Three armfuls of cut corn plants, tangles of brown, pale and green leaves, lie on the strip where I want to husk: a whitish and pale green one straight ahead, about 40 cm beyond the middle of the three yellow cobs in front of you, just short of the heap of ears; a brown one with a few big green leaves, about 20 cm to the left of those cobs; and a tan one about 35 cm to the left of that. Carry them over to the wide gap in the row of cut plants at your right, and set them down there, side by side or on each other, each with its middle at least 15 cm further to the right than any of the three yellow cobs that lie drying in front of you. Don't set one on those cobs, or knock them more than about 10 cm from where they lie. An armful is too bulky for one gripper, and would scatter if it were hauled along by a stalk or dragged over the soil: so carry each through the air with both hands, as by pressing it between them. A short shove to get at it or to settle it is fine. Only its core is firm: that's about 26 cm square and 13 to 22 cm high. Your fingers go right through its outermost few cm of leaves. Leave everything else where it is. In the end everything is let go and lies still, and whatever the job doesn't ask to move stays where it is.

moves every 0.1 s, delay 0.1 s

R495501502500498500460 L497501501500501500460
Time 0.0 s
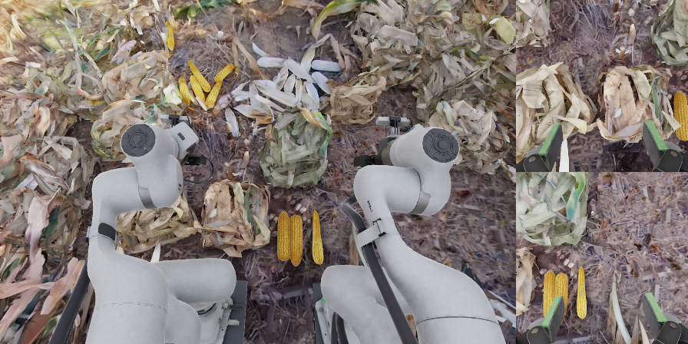C558 R584689374502588547600500497091e565644225 L437690378500589546600502496091e449645229

R490503504500496500460 L494503501500502500460
R474507509499491499460 L485506503500505499460
R461510514499486499460 L477510504500508499460
R442514522499479498460 L465514507500511498460
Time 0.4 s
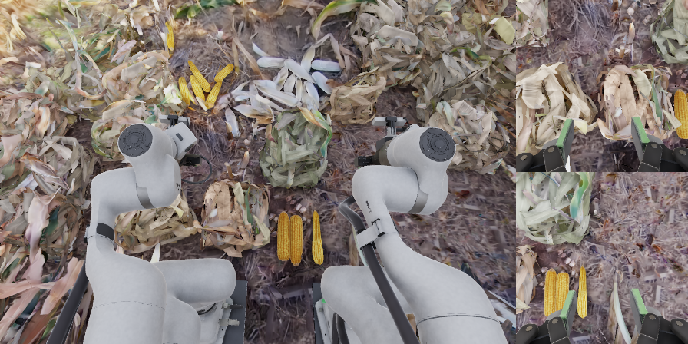C558 R579690375500589546600499502056e568642227 L434691378503589545600501492059e448644230

R428518528499474498460 L456517510500513499460
R418521532498470497460 L450520511500515499460
R414523534498469497466 L448520513500517499460
R412523535497468497476 L448520514499518499470
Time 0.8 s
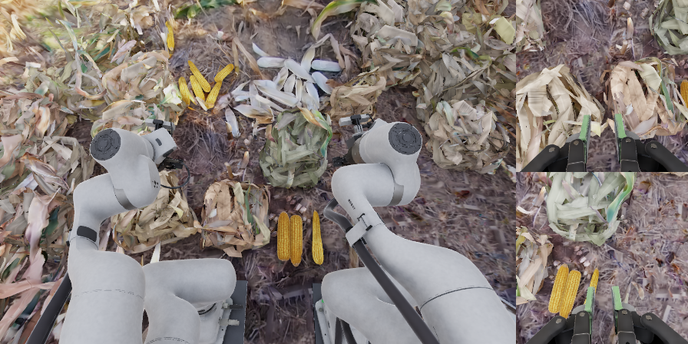C558 R557696382491589544596496529013e576636236 L421697379511589544598498479021e443640234

R412521536497468496487 L448519514499518499479
R411521535498468496500 L448520513499518499488
R410522535498468496500 L447521512499518499500
R410524532499467496500 L446523509498519499500
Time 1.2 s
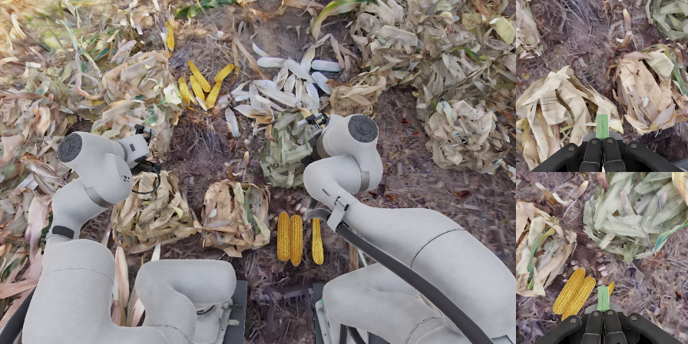C558 R532704390481591538582493557000e580625254 L406704381522588542593495463001e434635242

R409525531499467496500 L445524505497519500500
R409526529500467496500 L445525501497519500500
R408526528500468496500 L445525498496519500500
R408528525501468497500 L445525495496519499500
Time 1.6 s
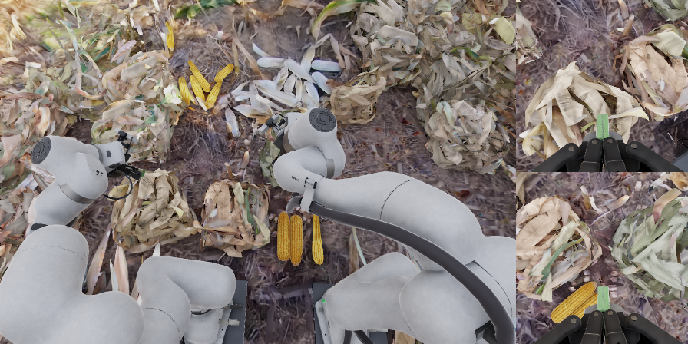C558 R506712396474592530558490581000e574619275 L391713381530588537585493448001e425631252

R408529524501468497500 L445525493496519499500
R407530521501468497500 L445526490496519499500
R407531519502468497500 L445526489496519499500
R405531517503468497500 L445527486496519498500
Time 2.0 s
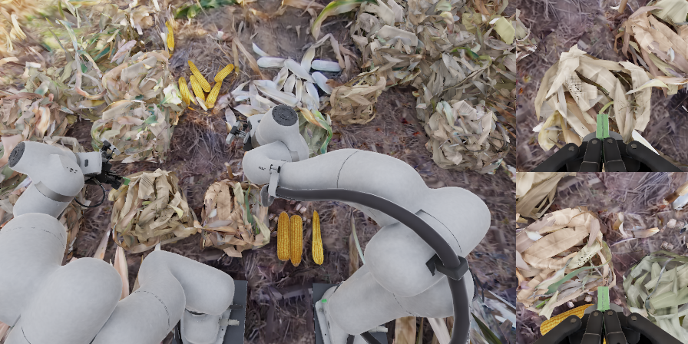C558 R481721399470593521529488595000e561619294 L375723377537589528574491434001e415630263

R404532514503467498500 L445527485497519498500
R403533513503467498500 L445526483497519499500
R403534512503468499500 L444526481497519499500
R404533511503468499500 L445527479496519499500
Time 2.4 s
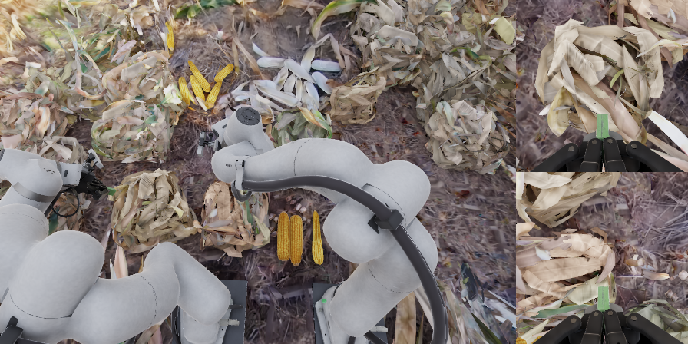C558 R455731400468594514497485599000e546625309 L359732372542589519562488422001e405633272

R405533509502469499500 L446528480497519498500
R416528508502472499500 L453526485498517497500
R427524509502476499500 L459525489499514496500
R446516510502482499500 L469519494500511496500
